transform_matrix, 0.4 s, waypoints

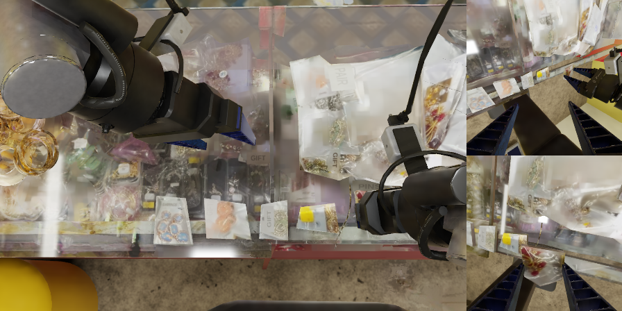R 271 -170 76, 19 21 -96, 18 -97 -18, 53. L 336 41 218, -4 -56 -83, -7 -83 56, 73. Camera 154 4 893, 24 4 -97, 0 -100 -4
right matrix: 0.966 0.175 0.191 0.271 0.134 -0.968 0.212 -0.170 0.222 -0.180 -0.958 0.076; gripper: 0.053
left matrix: 0.997 -0.070 -0.045 0.336 -0.083 -0.827 -0.556 0.041 0.002 0.558 -0.830 0.218; gripper: 0.073

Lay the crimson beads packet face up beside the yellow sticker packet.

right matrix: 0.994 0.059 0.095 0.268 0.058 -0.998 0.018 -0.173 0.096 -0.012 -0.995 0.032; gripper: 0.038
left matrix: 0.990 -0.137 -0.019 0.334 -0.128 -0.858 -0.498 0.042 0.052 0.495 -0.867 0.219
